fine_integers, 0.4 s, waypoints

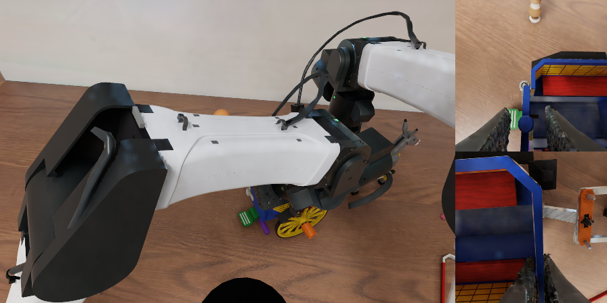R 372 -160 124, 1 0 -100, 45 -89 1, 5. L 331 -46 144, 63 31 -71, 45 -89 1, 28. Camera -25 2 567, 70 4 -71, 9 -100 3
37210,-15957,12379,30502,7335,77,488,33063,-4598,14363,-26851,-6452,-11004,2774

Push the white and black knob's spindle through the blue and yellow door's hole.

37212,-15957,12379,30502,7333,79,108,29929,-5004,17086,-26826,-6480,-10541,2856
